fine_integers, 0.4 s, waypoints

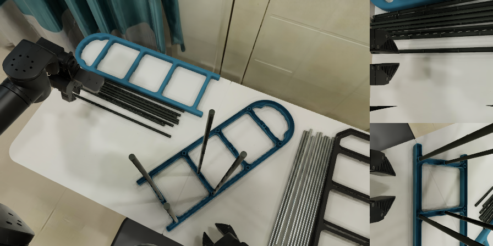R 186 -45 69, 29 50 -81, 86 -50 0, 35. L 393 557 89, 5 28 -96, -100 -2 -6, 17. Camera 150 28 888, 35 16 -92, 42 -91 0
18604,-4488,6910,-23710,-13622,-7585,3519,39313,55710,8931,-20728,20246,2319,1688

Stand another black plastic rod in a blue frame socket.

18587,-4488,6900,-23710,-13622,-7584,3480,41536,58224,6309,-19870,19879,4207,1716
